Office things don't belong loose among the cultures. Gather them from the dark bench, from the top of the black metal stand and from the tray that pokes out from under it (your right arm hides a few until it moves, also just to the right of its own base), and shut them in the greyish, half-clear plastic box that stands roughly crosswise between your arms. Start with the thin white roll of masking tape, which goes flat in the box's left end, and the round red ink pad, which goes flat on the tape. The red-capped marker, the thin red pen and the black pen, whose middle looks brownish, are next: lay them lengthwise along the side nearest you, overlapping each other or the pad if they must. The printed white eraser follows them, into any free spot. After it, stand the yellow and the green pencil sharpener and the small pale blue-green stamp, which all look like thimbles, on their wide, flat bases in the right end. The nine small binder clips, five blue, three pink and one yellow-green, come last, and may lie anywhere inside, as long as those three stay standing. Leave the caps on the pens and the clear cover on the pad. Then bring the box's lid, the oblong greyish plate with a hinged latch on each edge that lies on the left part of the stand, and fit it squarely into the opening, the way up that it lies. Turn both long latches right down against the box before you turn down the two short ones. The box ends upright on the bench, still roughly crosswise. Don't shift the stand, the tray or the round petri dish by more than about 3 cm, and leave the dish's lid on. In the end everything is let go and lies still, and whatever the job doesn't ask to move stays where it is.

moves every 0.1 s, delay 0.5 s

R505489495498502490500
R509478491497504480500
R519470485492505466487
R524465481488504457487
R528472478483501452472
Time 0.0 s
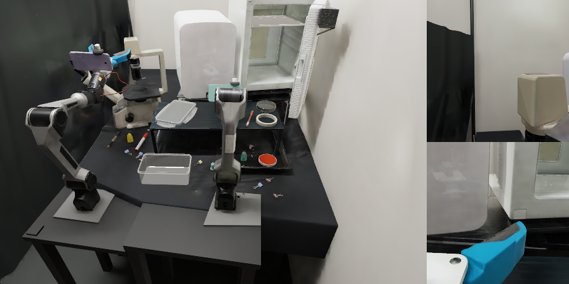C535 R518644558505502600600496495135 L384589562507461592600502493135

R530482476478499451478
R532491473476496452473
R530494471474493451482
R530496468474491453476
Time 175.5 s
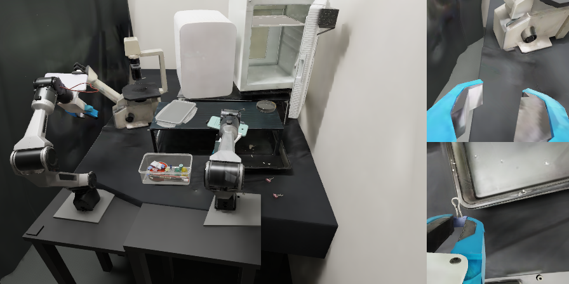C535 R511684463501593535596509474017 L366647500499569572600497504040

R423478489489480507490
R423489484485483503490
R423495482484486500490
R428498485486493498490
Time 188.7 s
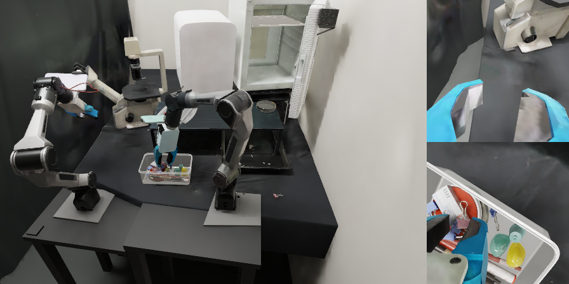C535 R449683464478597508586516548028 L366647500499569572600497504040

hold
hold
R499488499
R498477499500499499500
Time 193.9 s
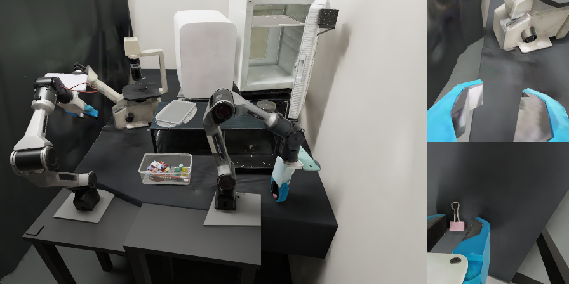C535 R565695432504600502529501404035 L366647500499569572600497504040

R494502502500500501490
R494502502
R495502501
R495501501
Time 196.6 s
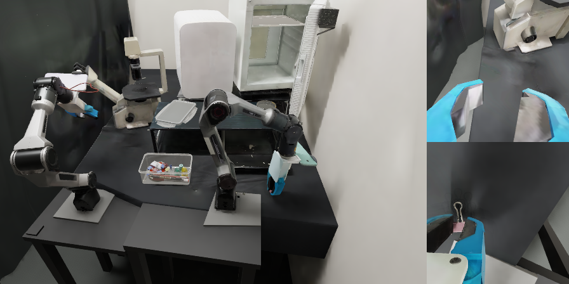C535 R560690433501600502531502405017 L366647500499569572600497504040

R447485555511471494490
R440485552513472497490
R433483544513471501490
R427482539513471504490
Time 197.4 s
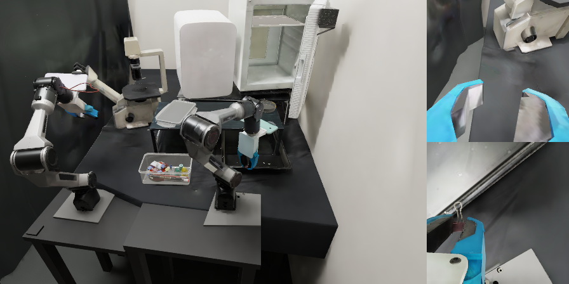C535 R535682463510598518580502440017 L366647500499569572600497504040

R416466508505472509490
R415465504503472508490
R415467501501473506490
R413469499500474504490
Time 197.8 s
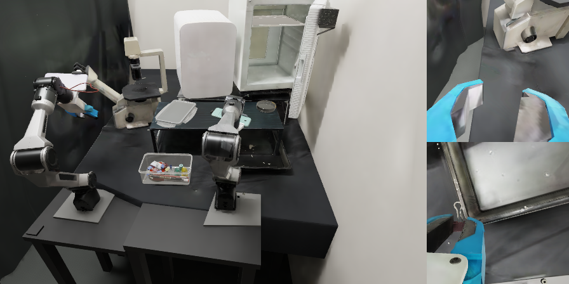C535 R512680470497596526594511469017 L366647500499569572600497504040

R414476499501476501490
R416482500501478499490
R429492502502482496490
R441497504503486496490
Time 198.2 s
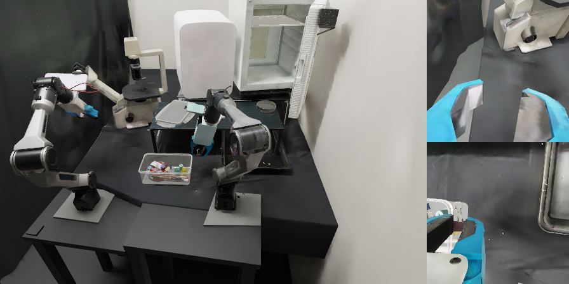C535 R482672469479595523598519508017 L366647500499569572600497504040

R453503506504490497490
R459507509505492498490
R468511512505496501490
R475513515506499505490
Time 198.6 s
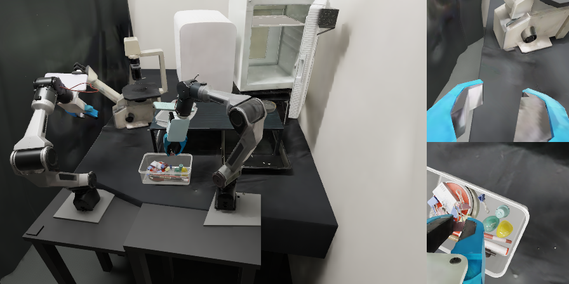C535 R459669465476596512592519533017 L366647500499569572600497504040

R481512514505500506490
R486511512504500505490
R488503510503500504490
R488497510503500504490
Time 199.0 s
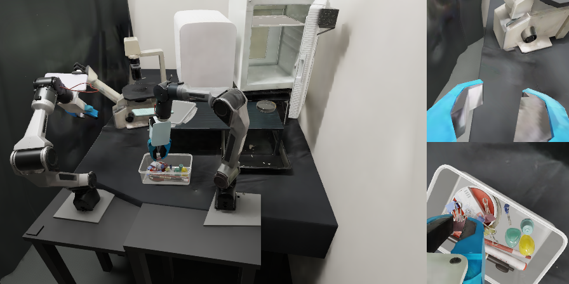C535 R444675463484598508587510548017 L366647500499569572600497504040

R488492510503500504490
R488491510503500504490
R489491510503500504514
R489490510503500504513
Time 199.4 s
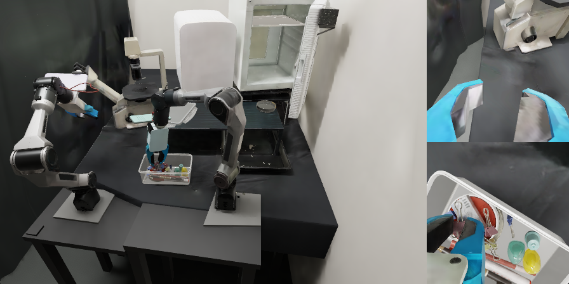C535 R442682464483598510587510548017 L366647500499569572600497504040

R489490509503500504509
R492492506503500503500
R495496504
R498498502
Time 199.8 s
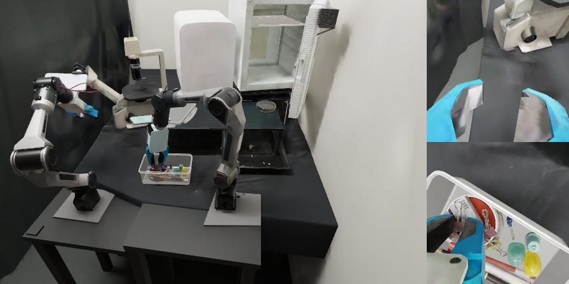C535 R441683464483598510587510548018 L366647500499569572600497504040

R499498500
hold
hold
hold
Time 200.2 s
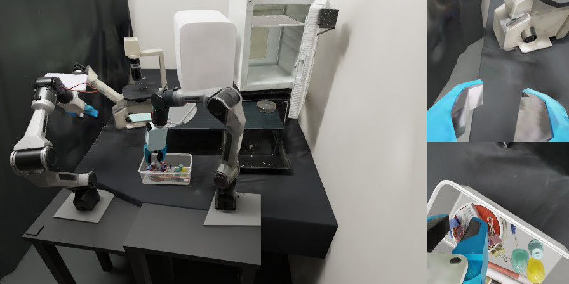C535 R439681466480597512587512548028 L366647500499569572600497504040

R499488499 L512500507499502497500
R497477500 L523499514497504495500
R510475499498501500500 L545500524495508491500
R525478496497502500500 L562500531492510489500
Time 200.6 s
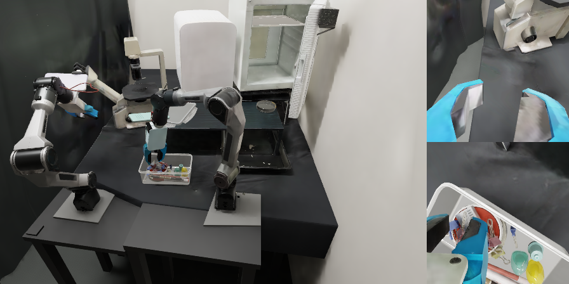C535 R439681467480597513587512548028 L366647500499569572600497504040

R548485497496506502500 L572502534491511490513
R564490498496510504500 L576502534492511491513
R576494500498514505506 L576504533493510494525
R579495502501517506506 L574502533496508496519
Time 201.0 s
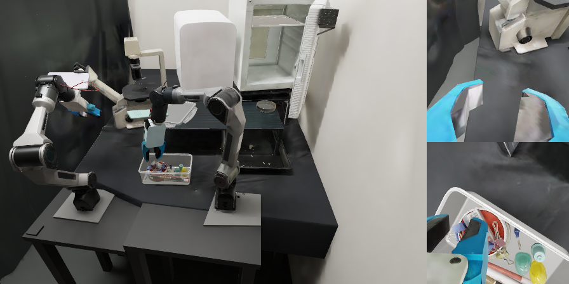C535 R437677467478597514587513548028 L370647503503570571600494502040

R579494503505519504506 L573500534499507499528
R578493504508521503500 L570498537502506501519
R579493505511523499506 L569496539506505503528
R579494506513524496500 L569494540509505503520
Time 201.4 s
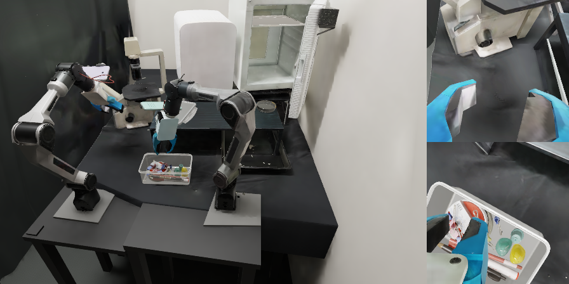C535 R448670469476596515589516543028 L390648514517575563598485491052

R580494506513523492500 L569493540511505504529
R583495507513523488500 L569491540513504504521
R575496504510519487500 L569490540515503503514
R565497502507516487500 L569490540516503503505
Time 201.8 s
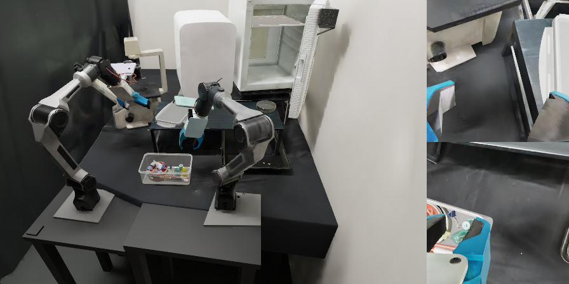C535 R475667474475593528595519523037 L414649525525578558597482482088

R546497501505511489500 L561492537515502502500
R532499501503507492500 L554493533514501502500
R517501500502504496500 L538493524510501501500
R509502499 L526493516508501500500
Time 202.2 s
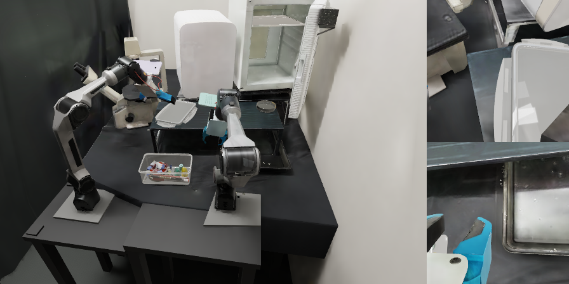C535 R504662478493586551599511494041 L440649540525572564596490474126

R502503499 L513492508505500500500
R500503500 L506491504504500499500
R499503500 L503492502
R499503500 L502493501
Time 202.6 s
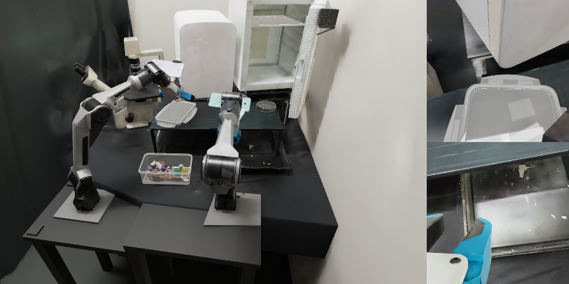C535 R519660479509582556598501482041 L460650552524563573596497471129

R499502500 L501494500
L501494500
L501495500
L501496499
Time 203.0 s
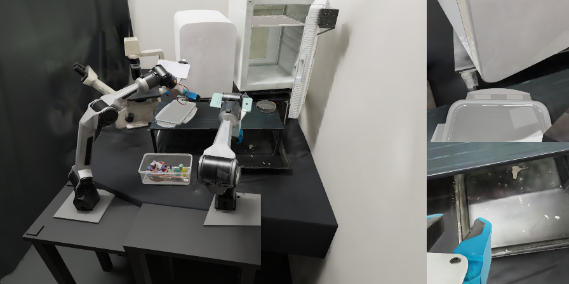C535 R521660479511581557598500480041 L465650555524561576596499471129

L501497499
L500497499
L500498499
L499498499
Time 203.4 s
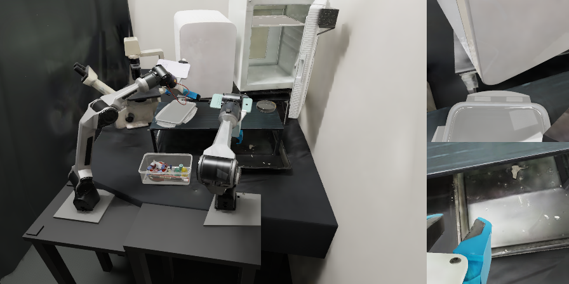C535 R521661479511582557598500481041 L465649555524560577596499471129

L499498500
hold
hold
hold
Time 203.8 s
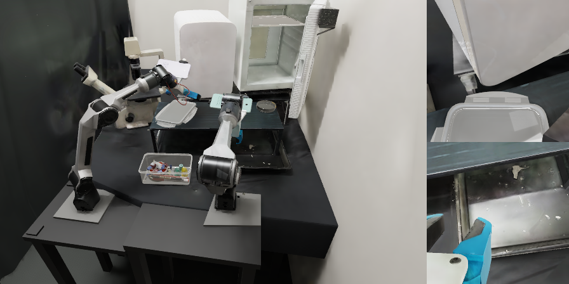C535 R520661479511582557598500481041 L466649555525559577595499470129

L500510501497500501500
L501520503493500503500
L502528504491500504500
L502538504489501505500
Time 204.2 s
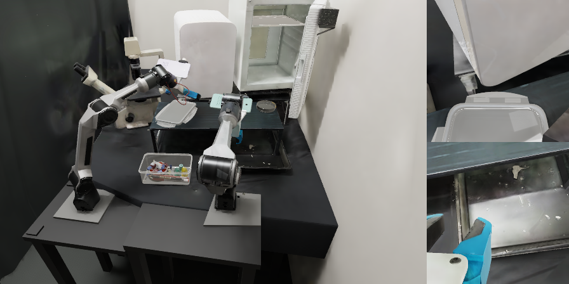C535 R520661479511582557598500481041 L466648555525559577595499470129

L498538503489500505500
L497533501489500504500
L495522494491500503500
L494514488493500503500
L496510490496500502500
L497507494497500501500
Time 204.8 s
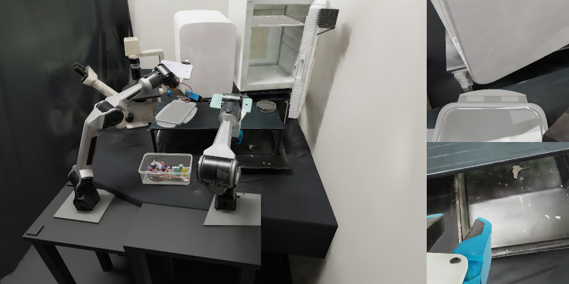C535 R520661479511582557598500481041 L467653556524564573595499470129

L499505496498500501472
L500503497498500500472
L498505498498500501483
L497508498498500501491
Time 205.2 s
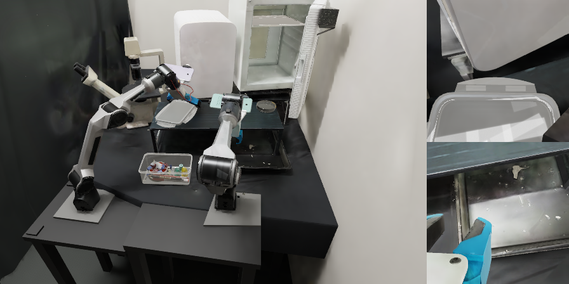C535 R520661479511582557598500481041 L466659555521571568596499470129

L498504498498500501491
L498500498499500501491
L499500497
hold
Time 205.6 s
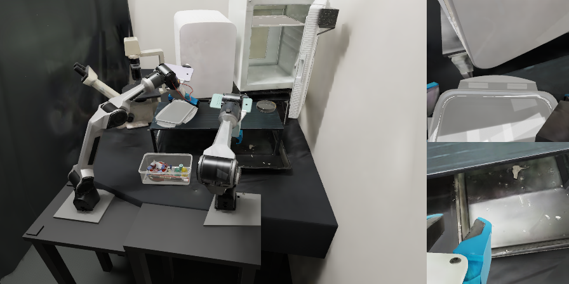C535 R520661479511582557598500481041 L466658554522571567595499470110

hold
hold
L498497496
L497494491
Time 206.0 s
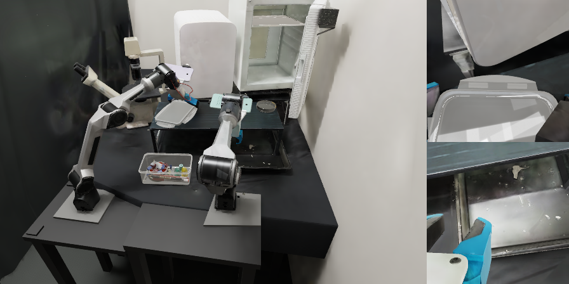C535 R520661479511582557598500481041 L465659554521571567595499470110

L494492486
L493489483500499500490
L497484472500503499490
L502480462499507499490
L510478449499516500490
L518477440499524501490
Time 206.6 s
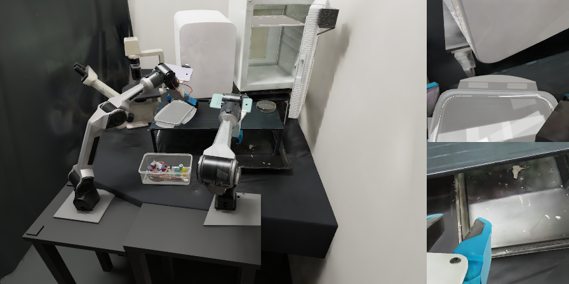C535 R520661479511582557598500481041 L465659553521572567596500471110

L521480434500530504490
L521482433502533505490
L517484432504535505490
L514487433505536505490
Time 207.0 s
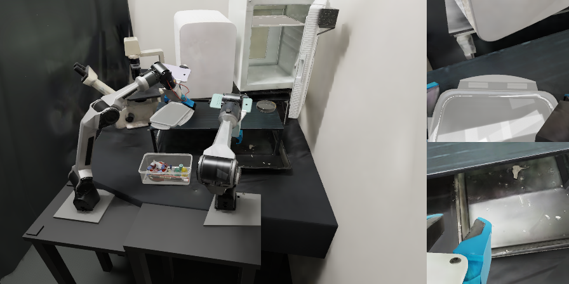C535 R520661479511582557598500481041 L462657545521574564595501468110

L513490433506537504490
L512493433507537503490
L513499433506535502490
L513504432505534501490
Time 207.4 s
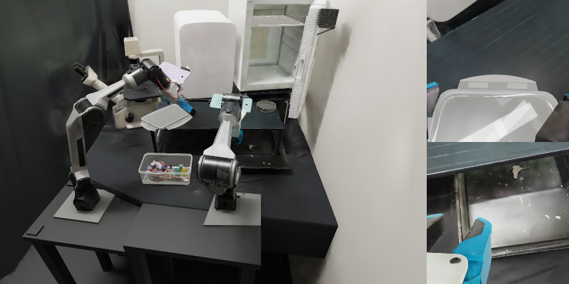C535 R520661479511582557598500481041 L467651521536577552579504439110

L515511434503531499490
L517516435500529498490
L521523436496524497490
L524528438492520496490
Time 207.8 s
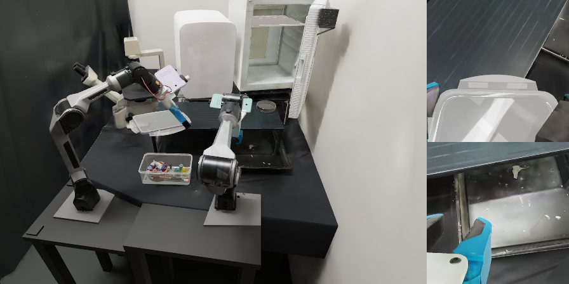C535 R520661479511582557598500481041 L469650502548579539552510415110

L524534452491513496490
L522538466491507496490
L516530485495503496490
L511524497499501497490
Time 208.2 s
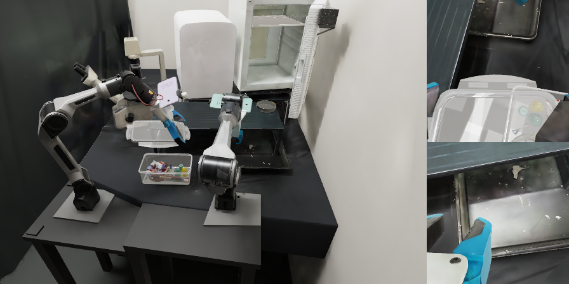C535 R520661479511582557598500481041 L472656477557580518515511402110

L508512502
L507504503
L507500502
L506500501
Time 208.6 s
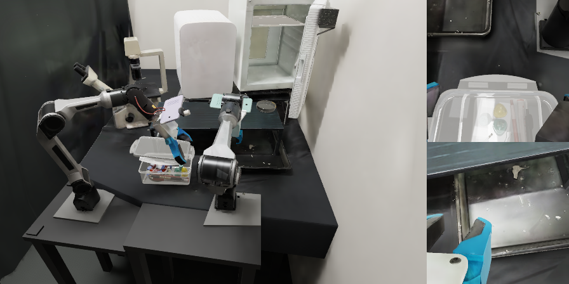C535 R520661479511582557598500481041 L477669461560580501500501400110

L505500501
L504501500
L502501500
hold
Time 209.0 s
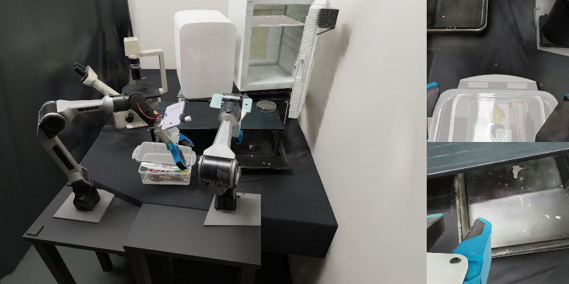C535 R520661479511582557598500481041 L478673461561579500499501400110

hold
hold
hold
L499508498
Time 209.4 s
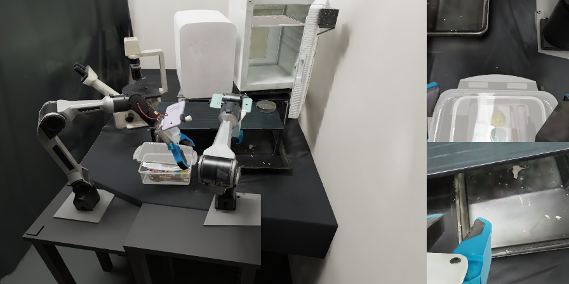C535 R520661479511582557598500481041 L480673461562579500500501400110

L498517497
L498519497
L499516498
L501510499
L502507500
L501503500
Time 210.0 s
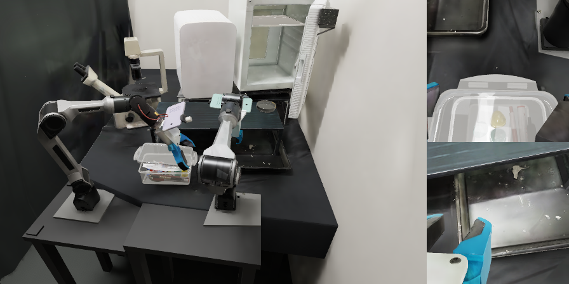C535 R520661479511582557598500481041 L480674461562579500500501400110

L500502499
L498502498
L498502498
L498502499499500500516
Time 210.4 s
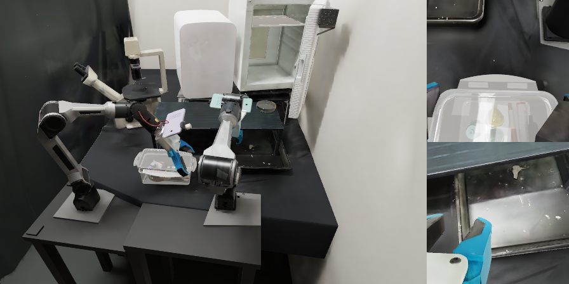C535 R520661479511582557598500481041 L479681460561579500500500400110

L498502498499500500516
L498501499500500500511
hold
L500498501
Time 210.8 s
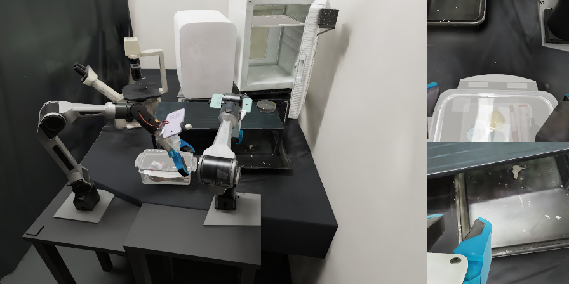C535 R520661479511582557598500481041 L480681460562578501500501400110

L500498501
L500498501
L500498501
hold
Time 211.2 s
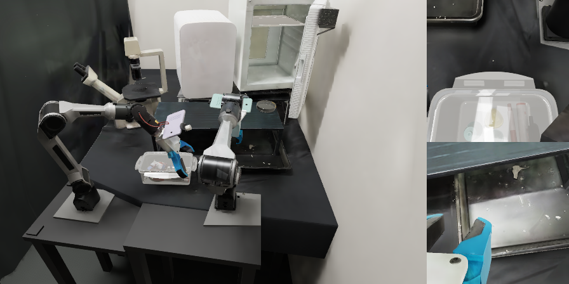C535 R520661479511582557598500481041 L479682459562579500500500400125

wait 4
L500489500
L500479500
L498472499499500501500
L495470498
L487475487509508504493
L480480477519515506493
L472486467528524509477
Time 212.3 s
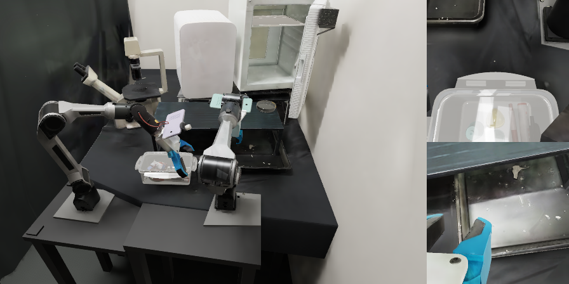C535 R520661479511582557598500481041 L479681460562578500500501400125

L467490464533529511480
L465496468536531513473
L464501474537531514482
L467503484538530514473
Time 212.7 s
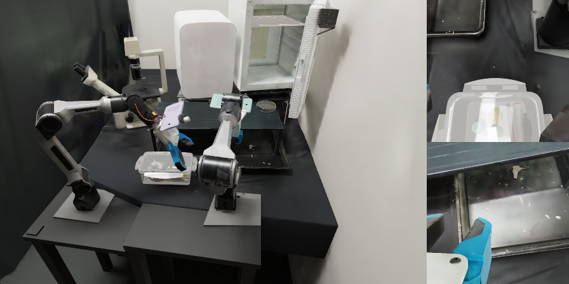C535 R520661479511582557598500481041 L478671458561579502496506400120

L471503490538529514481
L476502496540528514486
L480502499541528514494
L485511504532520511500
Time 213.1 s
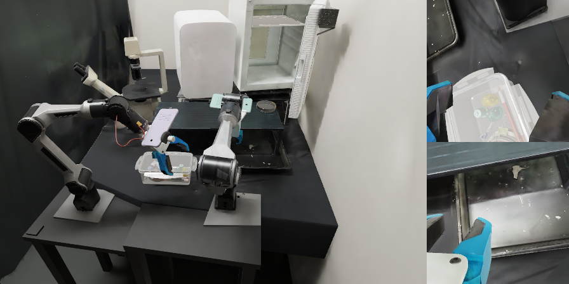C535 R520661479511582557598500481041 L470666447557582510466534413092

L489520507523511508500
L493527509512504505500
L496530509505500502500
L500524512
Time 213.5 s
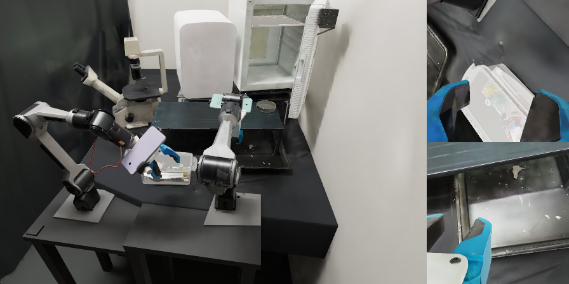C535 R520661479511582557598500481041 L461667439551581527431558456062

L502518516
L502508519
L501502519
L500499514503500501500
